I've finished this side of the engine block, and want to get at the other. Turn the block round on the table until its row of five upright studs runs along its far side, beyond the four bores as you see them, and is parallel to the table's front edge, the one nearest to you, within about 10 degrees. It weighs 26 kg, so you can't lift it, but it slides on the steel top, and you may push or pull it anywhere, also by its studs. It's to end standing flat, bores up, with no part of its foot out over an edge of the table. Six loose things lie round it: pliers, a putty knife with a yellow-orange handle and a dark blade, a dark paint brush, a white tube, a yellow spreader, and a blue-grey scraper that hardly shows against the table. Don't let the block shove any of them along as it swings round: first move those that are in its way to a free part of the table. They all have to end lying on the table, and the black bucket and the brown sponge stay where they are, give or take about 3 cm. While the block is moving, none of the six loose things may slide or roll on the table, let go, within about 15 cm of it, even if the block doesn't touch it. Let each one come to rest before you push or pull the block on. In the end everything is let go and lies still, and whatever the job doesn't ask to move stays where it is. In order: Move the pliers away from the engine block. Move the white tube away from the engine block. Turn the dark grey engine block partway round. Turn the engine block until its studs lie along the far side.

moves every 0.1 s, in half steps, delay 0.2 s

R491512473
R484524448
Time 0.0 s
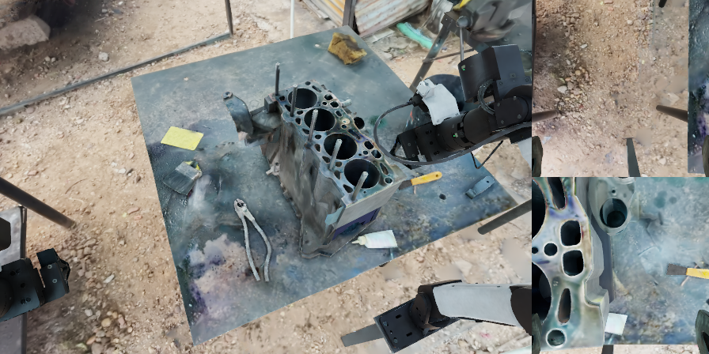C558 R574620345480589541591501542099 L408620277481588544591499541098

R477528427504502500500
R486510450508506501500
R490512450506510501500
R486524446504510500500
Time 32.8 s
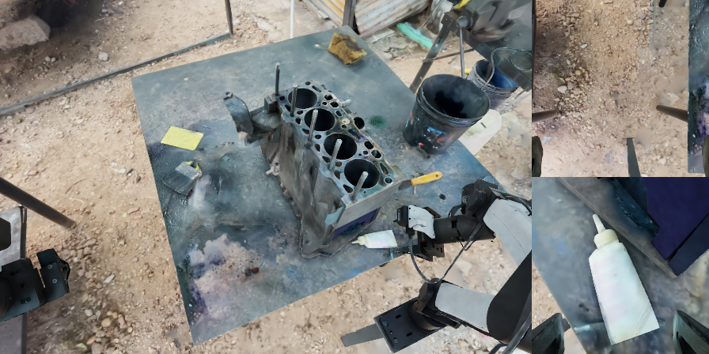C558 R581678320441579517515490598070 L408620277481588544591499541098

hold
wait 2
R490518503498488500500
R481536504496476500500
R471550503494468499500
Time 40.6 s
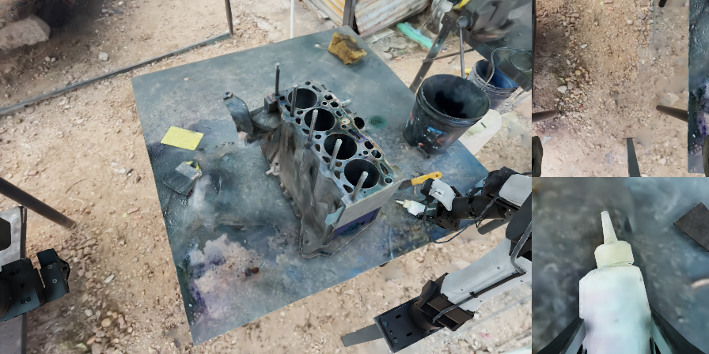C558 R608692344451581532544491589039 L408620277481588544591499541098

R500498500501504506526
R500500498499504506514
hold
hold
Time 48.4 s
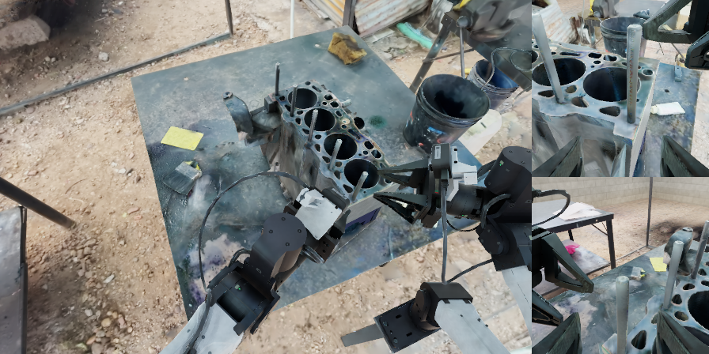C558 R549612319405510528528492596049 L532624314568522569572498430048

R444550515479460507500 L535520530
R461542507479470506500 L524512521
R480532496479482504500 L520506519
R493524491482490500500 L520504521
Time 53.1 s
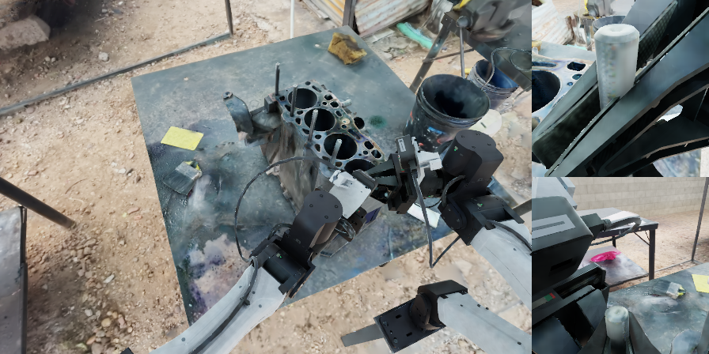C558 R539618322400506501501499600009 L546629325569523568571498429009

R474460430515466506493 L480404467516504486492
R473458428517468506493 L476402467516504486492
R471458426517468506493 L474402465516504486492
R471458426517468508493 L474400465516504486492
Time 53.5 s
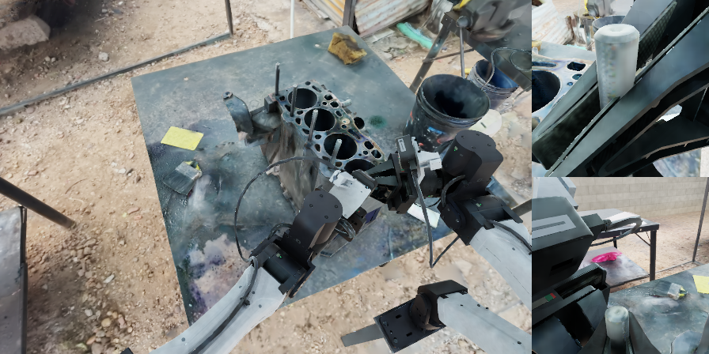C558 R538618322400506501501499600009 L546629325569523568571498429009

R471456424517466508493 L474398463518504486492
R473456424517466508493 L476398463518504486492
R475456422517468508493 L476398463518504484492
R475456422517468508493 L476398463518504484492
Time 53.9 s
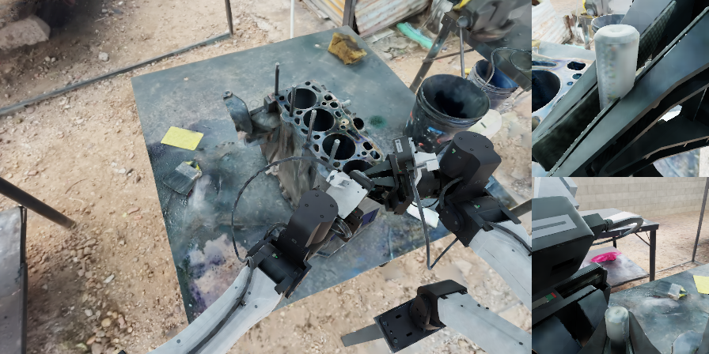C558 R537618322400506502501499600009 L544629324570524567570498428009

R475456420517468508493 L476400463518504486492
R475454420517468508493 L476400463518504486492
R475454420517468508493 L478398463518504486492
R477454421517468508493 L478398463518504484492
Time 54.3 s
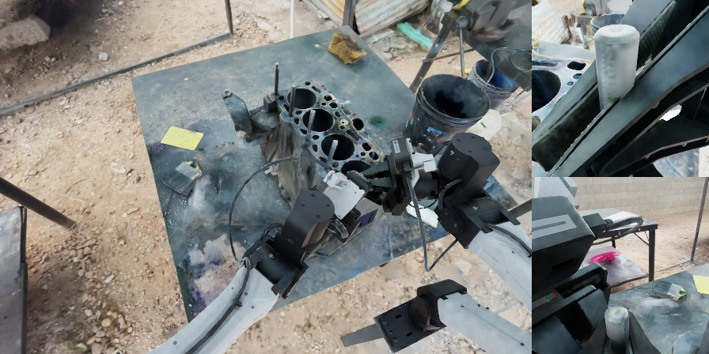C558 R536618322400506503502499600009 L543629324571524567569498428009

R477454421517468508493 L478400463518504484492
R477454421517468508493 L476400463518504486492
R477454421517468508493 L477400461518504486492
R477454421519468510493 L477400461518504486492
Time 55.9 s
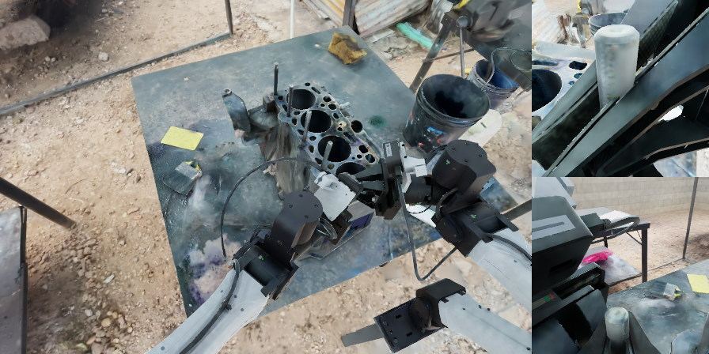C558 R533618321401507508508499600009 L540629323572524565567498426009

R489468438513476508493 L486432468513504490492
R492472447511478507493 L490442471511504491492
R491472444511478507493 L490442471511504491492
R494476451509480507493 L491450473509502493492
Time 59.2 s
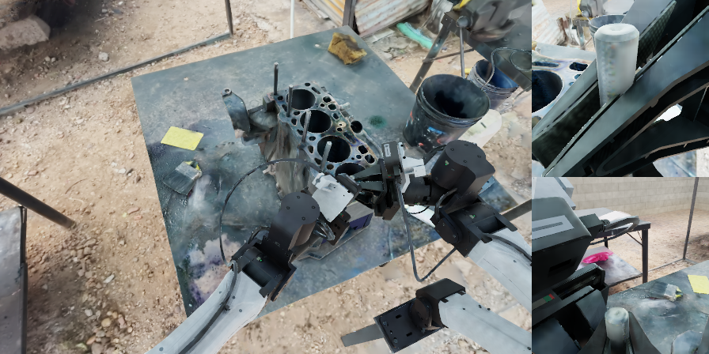C558 R532618321400507507507499600009 L540629323573523565567498426009

R474456434515468510493 L473400475518502488492
R470454434515468510493 L469398474518502488492
R470454432515468510493 L465396474518502486492
R472452432515470510493 L467396474518502486492
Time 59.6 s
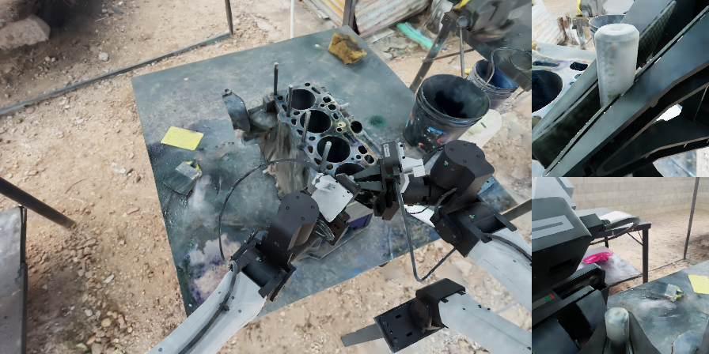C558 R531618320400507507507499600009 L539629322573523565567498426009

R472452430517470510493 L467394474520502486492
R472450430517470510493 L467392472520502486492
R472450430517470510493 L465392472520502486492
R472450430517470512493 L467392474520504486492
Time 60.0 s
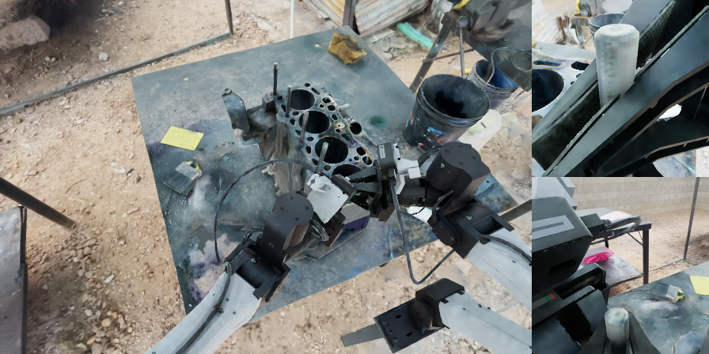C558 R530618320401507508507499600009 L537629322573523564566498425009

R474448430517472512493 L467392474520504486492
R475448428517472512493 L467392474520504486492
R475448428517472512493 L467392474520504486492
R476446429517472512493 L467394474520504486492
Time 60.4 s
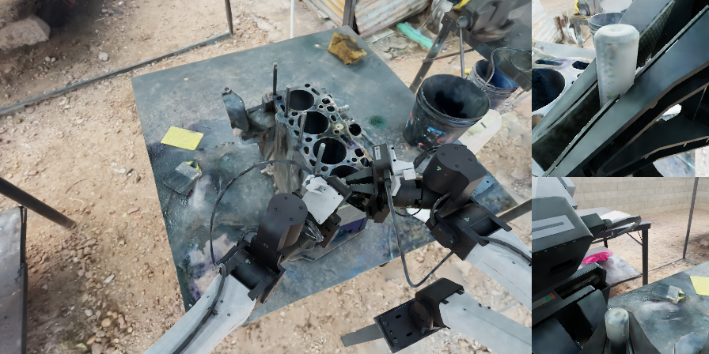C558 R528618319401507508508499600009 L535629321574523563565498424009

R476446429517472512493 L469394474520504486492
R476446431517472512493 L469394474520504486492
R476446431516472514493 L467394476520504486492
R476446431516472514493 L467396476520504486492
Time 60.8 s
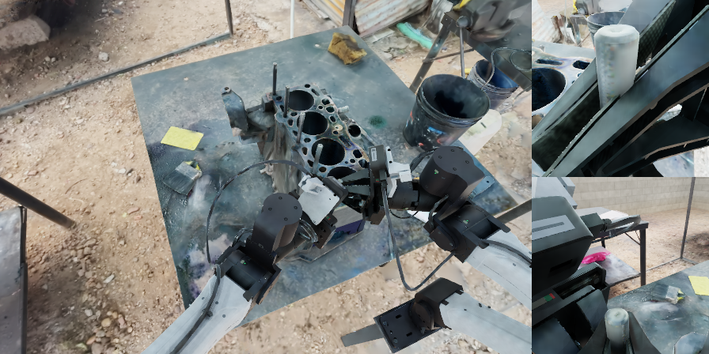C558 R526618319401507510510499599009 L534629321575524562564498423009

R476446431516472514493 L467396474520504486492
R476446431516474514493 L467396476520504486492
R476446431516474514493 L467396476520504486492
R476446431516474514493 L467396476520504486492
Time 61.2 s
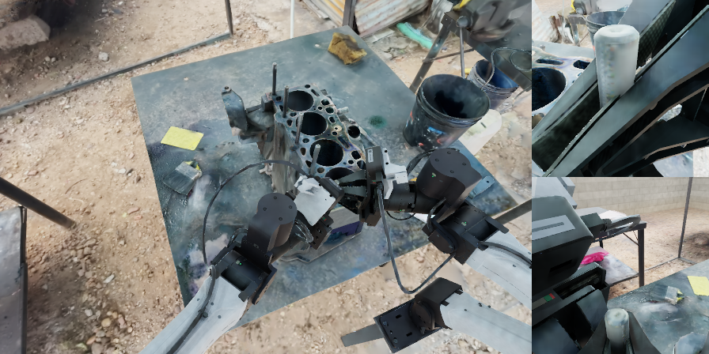C558 R525618318401507512512499599009 L532629320576524561563498422009

R476444431516474514493 L465396476520504486492
R476444431516472514493 L465398476522504487492
R476444431516472514493 L465398476522504487492
R476444431514472514493 L465398476520504486492
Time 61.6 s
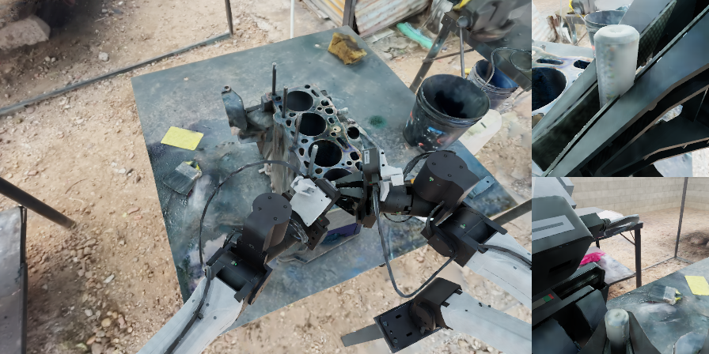C558 R523618318401508514514499599009 L531629320576524560562498422009

R476444433514472516493 L465400476520504486492
R476444433516472516493 L464400478520504486492
R476444433514472516493 L463400475520504486492
R476444433514472516493 L462400477520504486492
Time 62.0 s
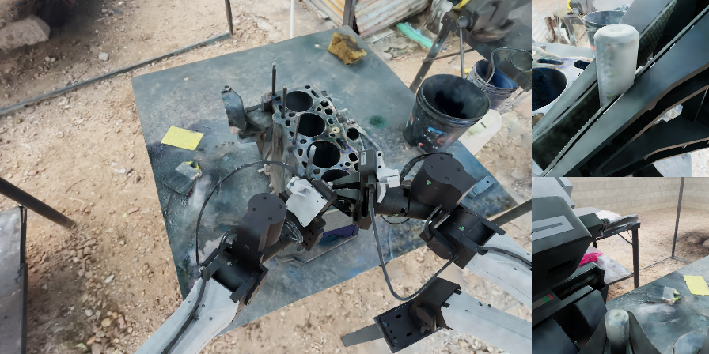C558 R522618318402508516516499599009 L530629319577524559561498421009

R476442433514474516493 L462400477520504486492
R476442433514474516493 L462402477520504488492
R476442433514474516493 L460402477520504488492
R483452443512476514493 L472418480517504490492
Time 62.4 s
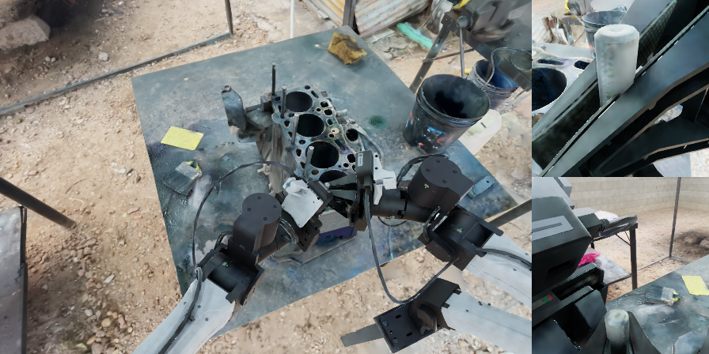C558 R521618317402508518518499598009 L528629319578523558560498420009

R488460452511480511493 L480430481513504492492
R491466457509482509493 L486440484511504491492
R491466457509482509493 L486440484511504491492
R495470461509484509493 L488448484511504493492
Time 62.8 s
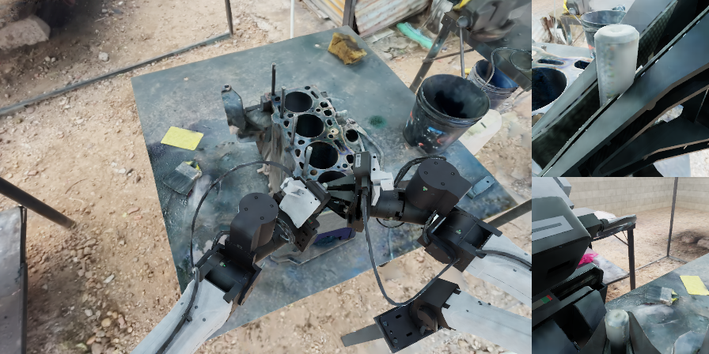C558 R520618317402508519519499598009 L528629318578523557559498420009

R496474465507486509493 L492454485509504493492
R500478470507488507493 L494458485509504495492
R501482472505488507493 L498464486507504495492
R503484474505490507493 L499470488507504495492
R505488478505492505493 L501474488504504497492
R506490481503492504493 L503478488504504497492
R506488481503492504493 L503478488504504497492
R505490478503492504493 L503478488504504497492
R505488476503492504493 L503478488504504497492
R505488478503492504493 L503478488504504497492
R504488480503492504493 L503478488504504497492
R504488480503492504493 L503478488504504497492
R505488478505492505493 L503478488504504497492
R505488478505492505493 L503478488504504497492
R504490480503492504493 L503478488504504497492
R504490480503492504493 L503478488504504497492
R504490480503492504493 L503478488504504497492
R505488478503492504493 L503478488504504497492
R505488478503492504493 L503478488504504497492
R497480475505488507493 L489460493509504495492
R487472472507486509493 L474442499513502492492
R484466466509482511493 L470432496515502492492
R483458460511478511493 L468424496515502490492
R479456457511476511493 L462416495517502490492
R478452453512476514493 L459410493520502488492
R474448450512478514493 L453410492520502488492
R472448450512478514493 L449408492520502488492
R468446450512478514493 L447406491520500488492
R468446448512478514493 L445404491520500488492
R468442448512478516493 L445404491522498489492
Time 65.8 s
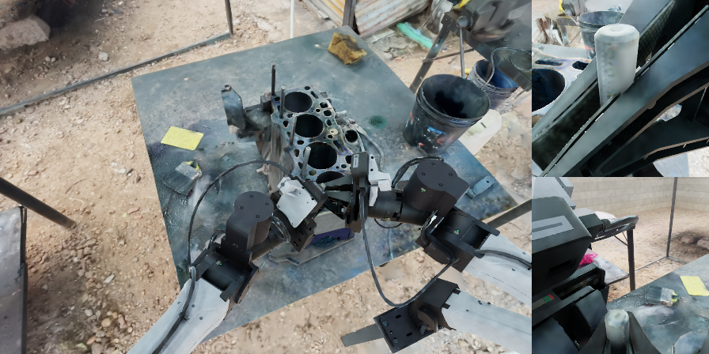C558 R519618317402507520520499598009 L526629318580523555557498418009

R468442448512478516493 L442404493522498489492
R468442446512478516493 L442402493522498489492
R468440446512478516493 L440402493522496489492
R468440446512478516493 L440402493522496489492
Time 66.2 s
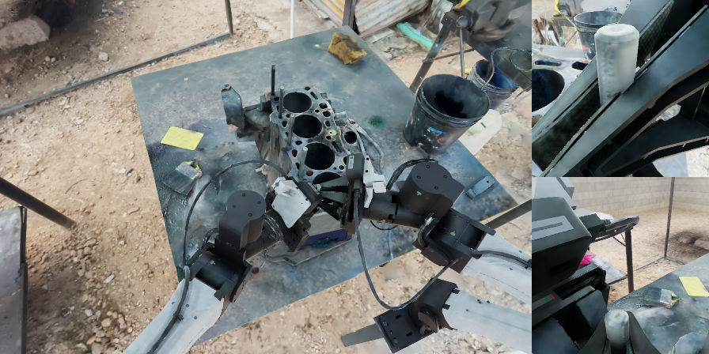C558 R517618317403507521521499598009 L525629318582523553555498416009

R466440447512478516493 L440402493522496489492
R466440447512478516493 L440402493521496491492
R466438446512478516493 L440404493521496491492
R468436446512480518493 L440404495521496491492
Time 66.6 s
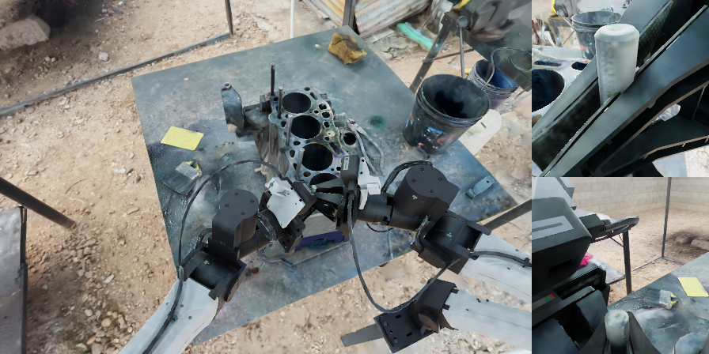C558 R515618316403507523523499597009 L523629317583523551553498415009

R468436448512480518493 L440404495521496491492
R468438448512480516493 L440404495521496491492
R468438448512480516493 L440406495522494489492
R468436448512480518493 L440406495522494489492
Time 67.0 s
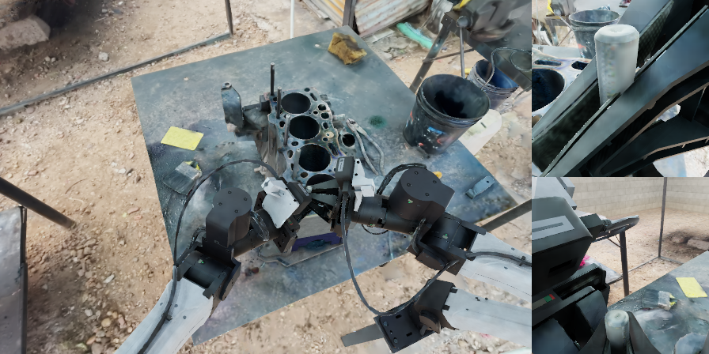C558 R513618316404507526526499597009 L521629317584523549551498414009

R466436447512480518493 L440408495521494491492
R466436447512478518493 L440408495521494491492
R468436450512478518493 L438408496521496491492
R468436450512480518493 L438408496521496491492
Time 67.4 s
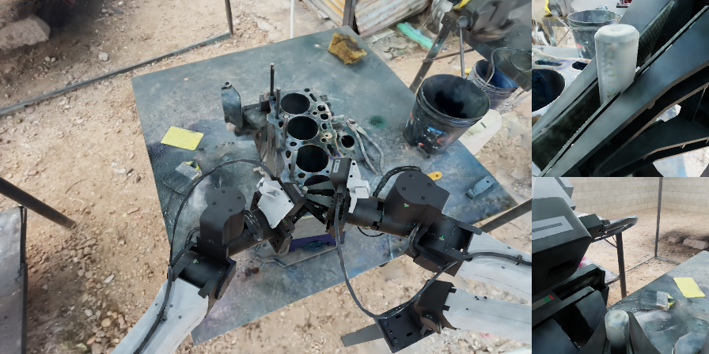C558 R511618316404507528528499596009 L519629316585523548550498413009

R466436449512480518493 L438410496521496491492
R466436449510480517493 L438410496521494491492
R466434449510480517493 L438410496521494491492
R466434449510480517493 L436412496521494493492
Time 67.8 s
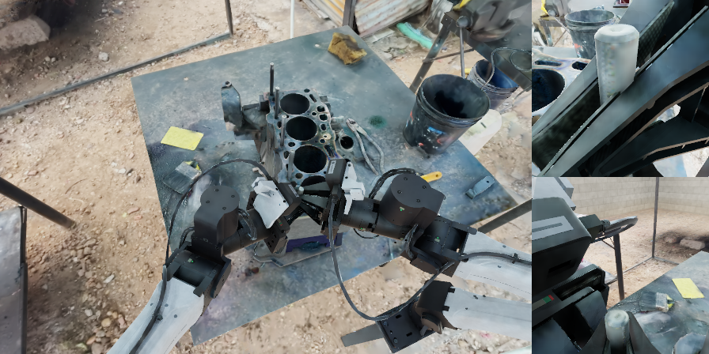C558 R509618316405507530530499595009 L517629316586523546548498412009

R466434451510480517493 L436412496521494493492
R466434451510480517493 L436412496521494493492
R466434451510480517493 L436414498521494493492
R466432451510482517493 L436414498521494493492
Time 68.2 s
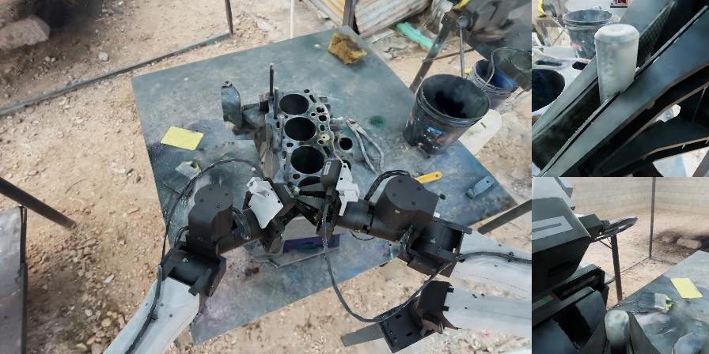C558 R507618315406507532532499595009 L515629316587523545546498411009

R466432451510482517493 L436414498521494493492
R465432453510482519493 L434414498521494493492
R465432453510482519493 L434416498521494493492
R475444461508484515493 L448430498517496494492
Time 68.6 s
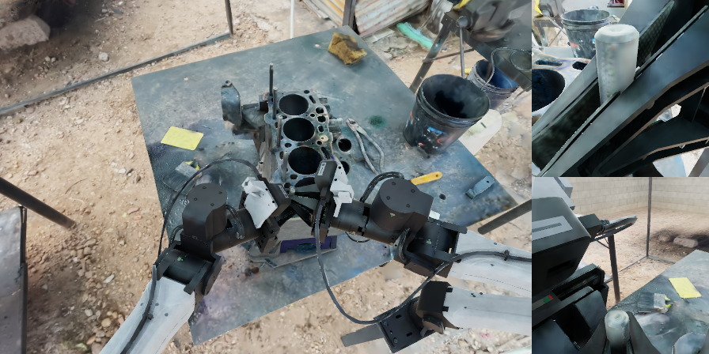C558 R505618315406507534534499594009 L513629315587523543544498410009

R482454466508486513493 L460440497513496494492
R488460470507488511493 L470448498511498495492
R489466472507488509493 L474454497509498495492
R493470475505490509493 L478460497509498495492
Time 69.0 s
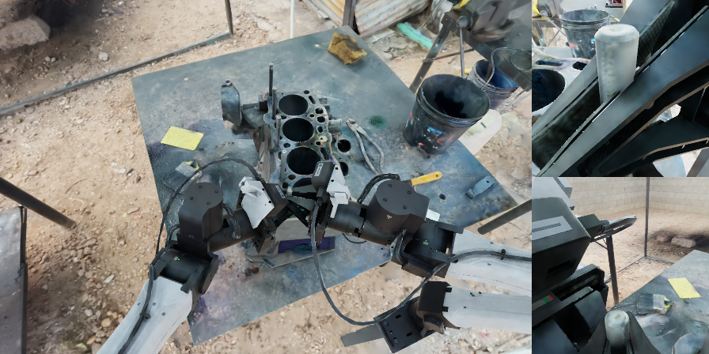C558 R505618315407507535535499594009 L513629315588523542544498410009

R495474477505492507493 L482464496506498497492
R497478477505492507493 L486468496506500497492
R498482480505494507493 L488472497
R500486482503494504493 L493476495504500497492
R502488484503496504493 L495480495502500498492
R502488484503494504493 L495480495
R502488484503494504493 L495480495
R502488484503494504493 L495480495
R502488484503494504493 L495480495
R502488484503494504493 L495480495
R502488484503494504493 L495480495
R502488484503496504493 L495480495
R502488484503496504493 L495480495
R502488484503496504493 L495480495
R502488484503496504493 L495480495
R502488484503496504493 L495480495
R502490484503496504493 L495480495
R502488484503496504493 L495480495
R496478485505494507493 L478466501506500497492
R488468486505494509493 L463452506511498495492
R486460484507492511493 L457446507513496494492
R482450482508490513493 L453440506513496494492
R480448481508490513493 L447436506515496494492
R476446481508490513493 L441430505517494494492
R472444480508490515493 L435430506517496494492
R468440480508492515493 L431428506517496494492
R468440480508492515493 L429426505517496494492
R468438480508494515493 L427426505517496494492
R468436480508494517493 L425426505519494494492
R468436482510494517493 L425424507519494494492
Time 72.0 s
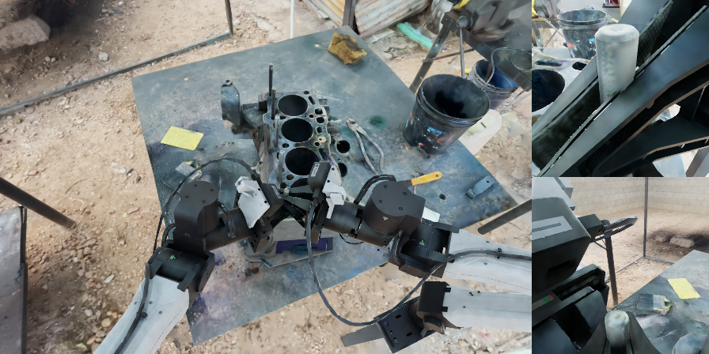C558 R503618315407507536536499593009 L511629315589523540542498409009

R468434482510494517493 L423424507519494494492
R468434482508494517493 L423424507519492494492
R468432482508494517493 L423424507519492494492
R470432482508494517493 L422424509519492494492
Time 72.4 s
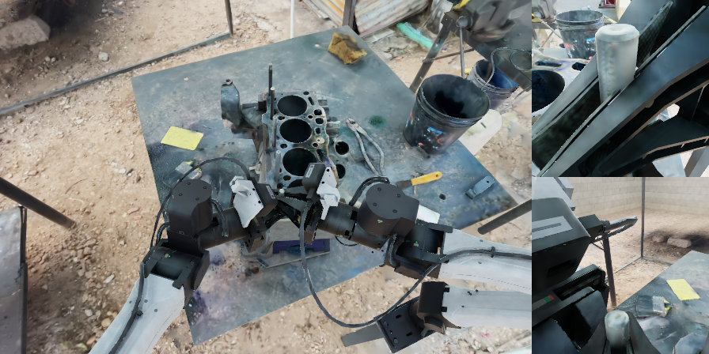C558 R501618315408507538538499593009 L509629315590522538539498408009

R470430484510494519493 L422426509519492496492
R470430484510496519493 L422426509519492496492
R470430484508496519493 L420426508519492496492
R469430486508496517493 L420426508519492496492
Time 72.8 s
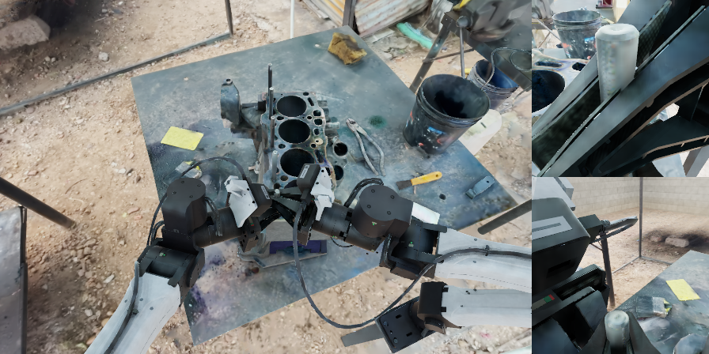C558 R499618315408507539539499592009 L507629314591522536538498407009

R469428486508496519493 L420428508519492496492
R471428486508498519493 L420428508519492496492
R471428488508498519493 L422428511519492494492
R473428489508498519493 L422428511517492494492
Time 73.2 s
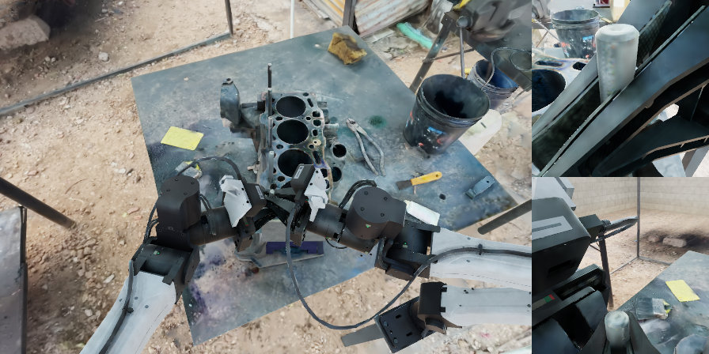C558 R497618315409507541541499591009 L505629314591522535536498407009

R473428491508498519493 L420430510517492496492
R473428491508500519493 L420430510517494496492
R473428491508500519493 L420430510517494496492
R473428493508500519493 L420430510519494494492
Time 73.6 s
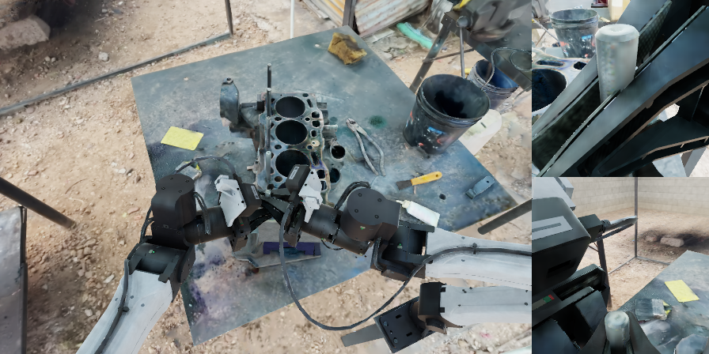C558 R495618315410507542542499591009 L503629314591523534535498406009

R475428493508500519493 L420432510517494494492
R475428493508500519493 L420432510517494494492
R474428495507502521493 L418432512517496494492
R474428497507502521493 L418432512517496494492
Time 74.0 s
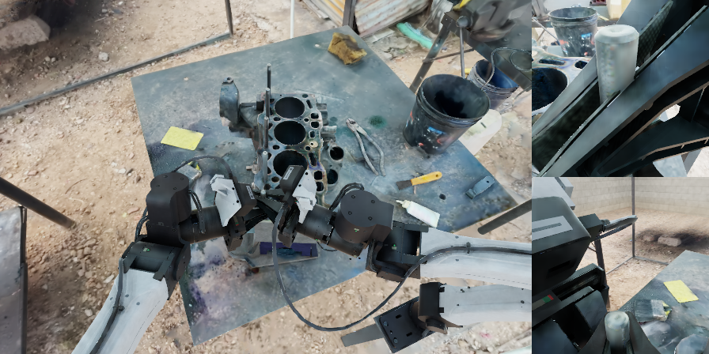C558 R493618315410507544544499590009 L501629314592523533534498406009

R476428497508502519493 L418432512517496494492
R476428497508502519493 L420434512517496494492
R478426499508502519493 L418434512517496492492
R478428499508504519493 L418434512517496492492
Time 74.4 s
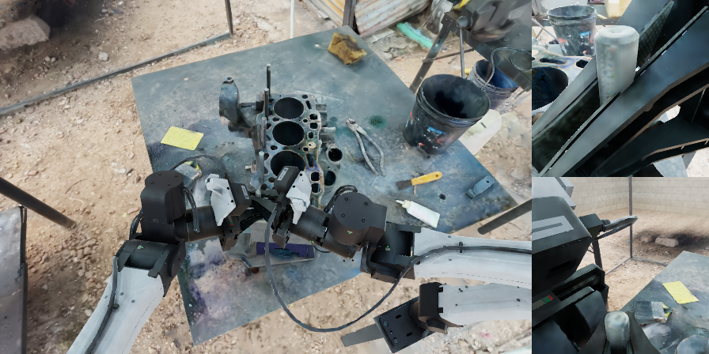C558 R491618315411507546546499589009 L499629314592524531533498406009

R478426501507504521493 L418434512517498492492
R478426501507504521493 L416436512517498494492
R484440502506504517493 L434446510515500494492
R490450501504504513493 L448454510511500493492
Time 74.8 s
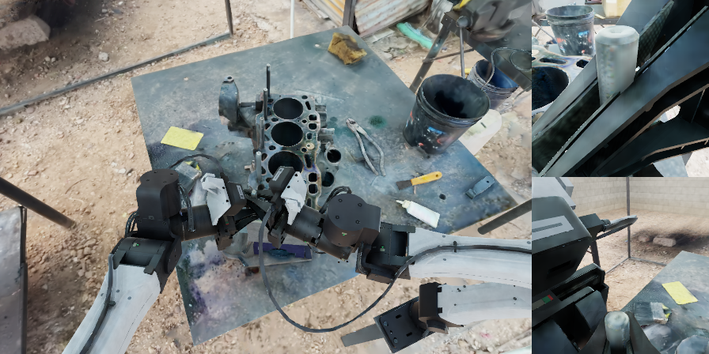C558 R489618315412507547547499588009 L497629314592524530531498405009

R494458501505504511493 L459460509509502493492
R498462500505506509493 L467464508509502493492
R500468500505506509493 L471468507507502493492
R500472500505506507493 L475472505507504493492
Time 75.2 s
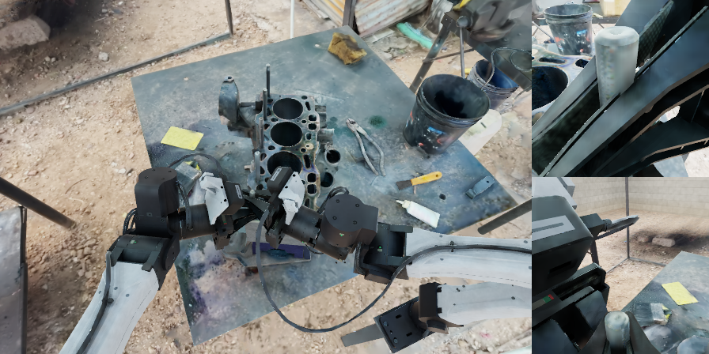C558 R489618315412507547547499588009 L497629314593525529530498405009

R502476500503506506493 L479474506505504493492
R504480500503506504493 L483478504505506493492
R504484499503506504493 L490482503503506492492
R506486499504506502493 L494484503503506492492
R506486499504504502493 L492484503503506492492
R506486499504504502493 L492484503503506492492
R506486499504506502493 L492484503503506494492
R506486501504506502493 L492484503503506494492
R506486501504506502493 L492484503503506492492
R506486499504506502493 L492484503503506492492
R506486499504506502493 L492484503503506494492
R506486499504506502493 L492484503500504496492
R506486499504506502493 L494484503
R506486499504504502493 L494484503
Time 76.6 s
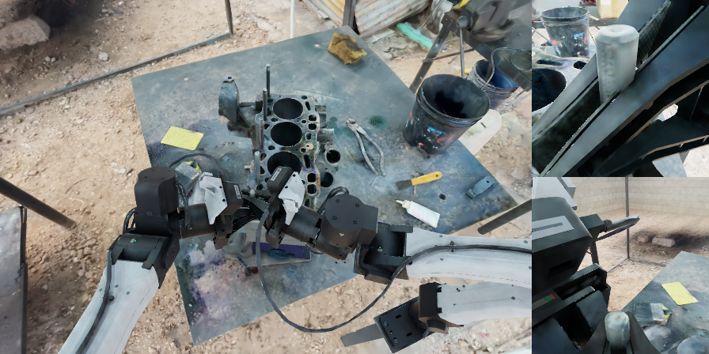C558 R489618315412507547547499588009 L497629313594523527528498404009

R506486499504504502493 L494484503
R506486499504506502493 L494484503
R506486501504506502493 L494484503
R501476506503510506493 L473476507504496497492
R497466510505512509493 L453470508507492495492
R496456514505512511493 L446466510507490495492
R496446518506514515493 L438462511507486495492
R494444519506514515493 L432460512509484495492
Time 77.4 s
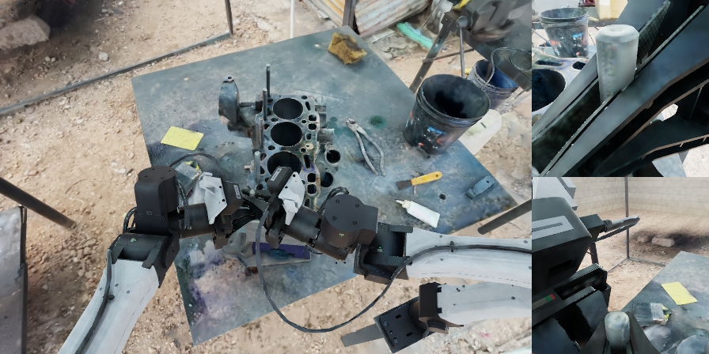C558 R489618315412507548548499588009 L497629313594523527528498404009

R493440521506514515493 L426456513509484495492
R489438523506516517493 L420456512509484495492
R487436523506516517493 L416454514511484495492
R487436525506516517493 L412454513510486497492
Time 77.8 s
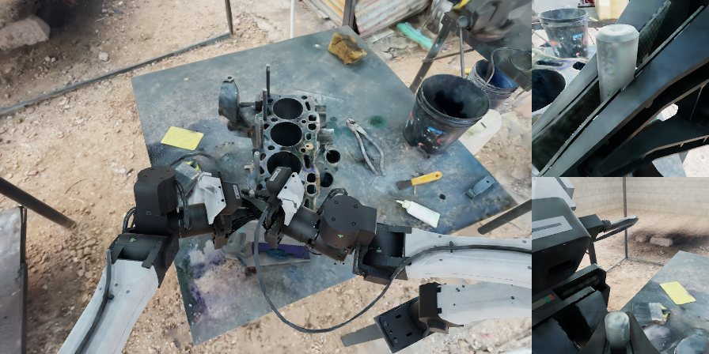C558 R488618315413507549549499587009 L496629313594522526528498404009

R489434527506516519493 L412454513510486497492
R491434527506516519493 L412452513510486497492
R492432529506518519493 L409452515510484497492
R492432529506518519493 L408452515510484497492
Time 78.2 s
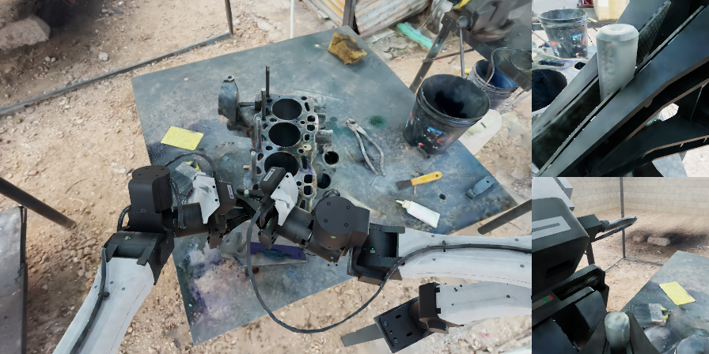C558 R486618315414507550550499586009 L494629313594522525526498404009

R492430531506518519493 L408452515510484497492
R494430534508520519493 L406452515510484497492
R494428534507520521493 L405452517510484497492
R494428534507520521493 L407452517510484497492
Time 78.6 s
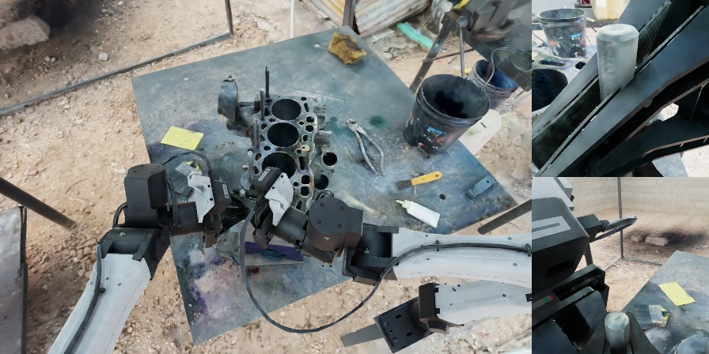C558 R484618315415507552552499586009 L492629314594522524525498403009

R496428534507520521493 L407452517510484497492
R496428534506520519493 L407452517510484497492
R498428534506520519493 L405454517510484497492
R498428534506520521493 L405454517510484497492
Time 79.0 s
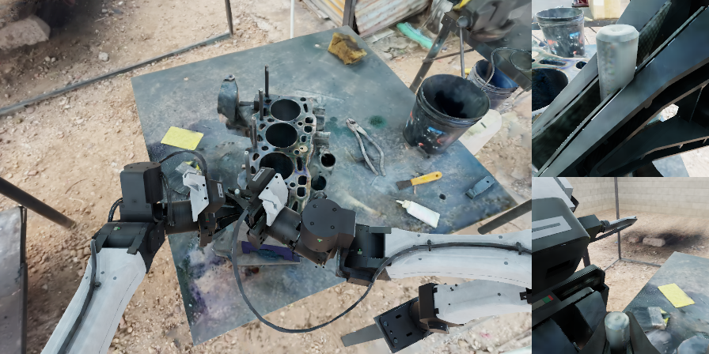C558 R482618316416507553553499585009 L490629314595523522523498403009

R500428536506520521493 L407454517511484495492
R502428536506522521493 L405454517511482495492
R502428536506522521493 L405456517511482495492
R501428538506522521493 L403456516510482497492
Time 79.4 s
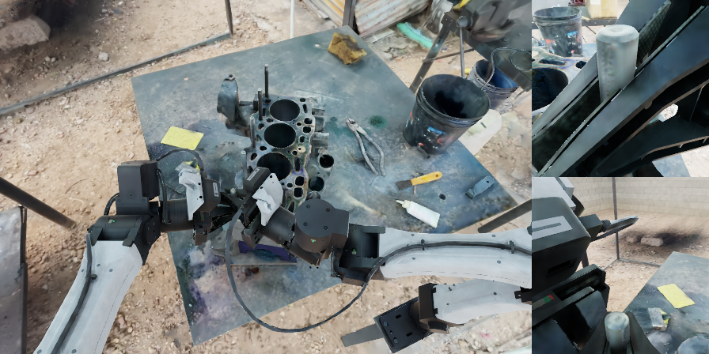C558 R480618316416507554554499584009 L488629314595523520521498402009

R501428540506524521493 L401456516510482497492
R501428540506524521493 L401456518510482497492
R503428541506524521493 L401458518510482497492
R503428543506524521493 L401458518510482497492
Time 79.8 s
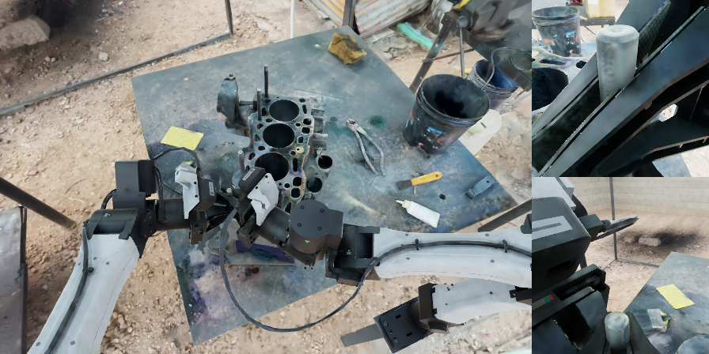C558 R479618316417507556556499583009 L486629314595523519520498402009

R505428543506524521493 L401458518511482495492
R505428543506524521493 L401460518511482495492
R507428545506526521493 L401460518511480495492
R507428545506526521493 L399462518511480495492
